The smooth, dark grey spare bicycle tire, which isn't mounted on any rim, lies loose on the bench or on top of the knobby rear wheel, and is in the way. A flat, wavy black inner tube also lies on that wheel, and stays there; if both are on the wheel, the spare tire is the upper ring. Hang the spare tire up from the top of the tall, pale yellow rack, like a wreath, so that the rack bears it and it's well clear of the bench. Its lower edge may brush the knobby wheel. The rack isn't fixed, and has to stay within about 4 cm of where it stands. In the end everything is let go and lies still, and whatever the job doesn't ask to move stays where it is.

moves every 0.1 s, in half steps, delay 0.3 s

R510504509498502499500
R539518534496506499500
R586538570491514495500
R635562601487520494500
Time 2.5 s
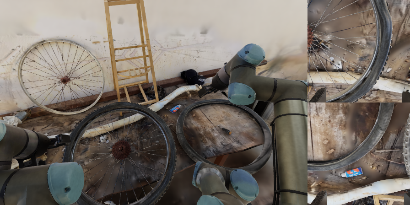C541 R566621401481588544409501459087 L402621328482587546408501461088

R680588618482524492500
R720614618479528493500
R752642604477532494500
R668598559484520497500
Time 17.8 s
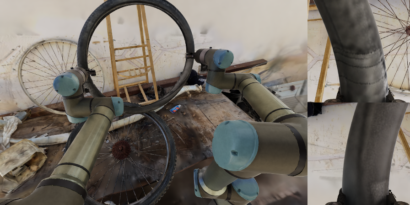C541 R553593467475533591403491477044 L404592428475533591403490477044

R478480516 L479482512506500502490
R476480515506498500490 L479480512
R476478515 L481480513506500502490
R478480516504500501490 L484482511
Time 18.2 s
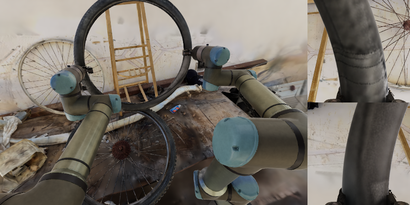C541 R549590470474530592403492476044 L401590430474531592403491475044

R480482515504500501490 L484484510
R483486513 L484484510504500499490
R486486510504498499490 L487486508
R486488510 L489486507
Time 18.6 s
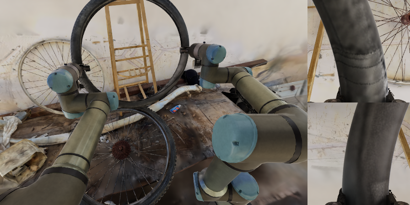C541 R546587473474528592403492475044 L398587432474528592404491475044

R487488508 L492486506504498501490
R487490506 L494490504
R490492505 L494490504
R490492505502500501490 L492492506
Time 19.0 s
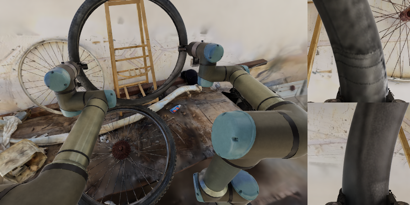C541 R543585475474527593404493475044 L395586434473527593404491475044

R489490507 L492492506
R492490506 L494492504
R492492506502500501490 L494492504503500499490
R492494504 L494492504
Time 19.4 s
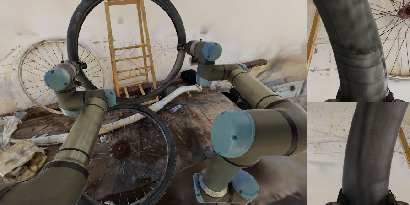C541 R541584476473526593404493474044 L394585435473526593404491474044

R492494504 L495492503
R492492504502498501490 L497490501
R494494504 L497492503
R495494503 L497492503
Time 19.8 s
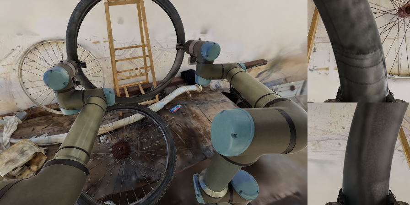C541 R540583477473525593404493475044 L393584436472525593404492474044

R495494503 L497494503
R493496502 L497494501
R493496502 L497494503502500501490
R495496503 L497492501
